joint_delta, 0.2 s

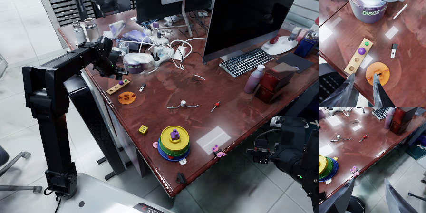R joints 0 54 56 -42 -11 -9, 292 -267 210, 74 19 -65, 25 -97 0, 57. L joints 10 113 102 -47 2 4, 496 375 111, 48 5 -88, 10 -100 0, 38. Camera -43 -61 654, 61 24 -75, 36 -93 0

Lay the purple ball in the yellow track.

R499501500500499500501 L508558515557490479501
